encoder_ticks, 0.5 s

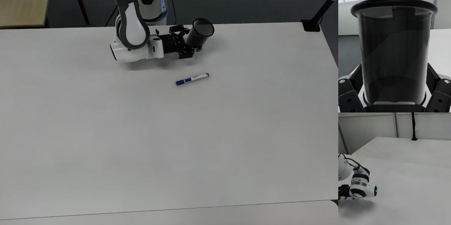R joints -41 20 38 -137 61 95 -146, 367 235 84, -32 94 -9, 94 32 -9, 82. Camera 1064 118 858, -42 1 -91, -3 100 2
1583,2280,2482,489,2741,3128,389,82

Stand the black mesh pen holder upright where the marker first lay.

1603,2368,2471,525,2699,3180,319,42
